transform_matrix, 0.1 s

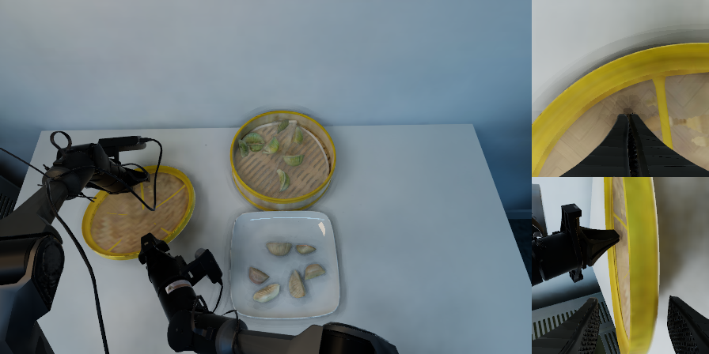R 293 223 91, 75 50 -44, -39 -20 -90, 48. L 468 326 26, 24 2 -97, 6 -100 0, 0. Camera 88 -1 773, 46 -1 -89, -4 -100 0
right matrix: 0.536 -0.394 0.746 0.293 -0.843 -0.202 0.499 0.223 -0.046 -0.897 -0.440 0.091; gripper: 0.048
left matrix: 0.969 0.062 0.238 0.468 0.059 -0.998 0.019 0.326 0.239 -0.004 -0.971 0.026; gripper: 0.000

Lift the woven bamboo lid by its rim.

right matrix: 0.546 -0.403 0.735 0.301 -0.837 -0.212 0.505 0.228 -0.048 -0.891 -0.452 0.079
left matrix: 0.972 0.063 0.228 0.466 0.060 -0.998 0.017 0.327 0.229 -0.003 -0.974 0.020
